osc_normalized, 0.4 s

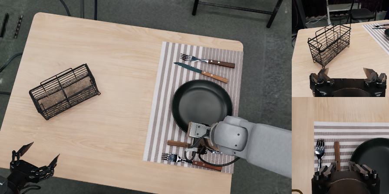R 413 -100 58, 12 29 -95, 99 -2 12, 30. L 293 327 154, 77 -22 -60, -25 -97 3, 88. Camera 119 -5 1285, 32 5 -95, 16 -99 0

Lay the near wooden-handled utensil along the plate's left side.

[-0.034, 0.005, -0.038, 0.000, 0.000, 0.000, 0.33, 0.000, 0.000, 0.000, 0.000, 0.000, 0.000, -1.00]
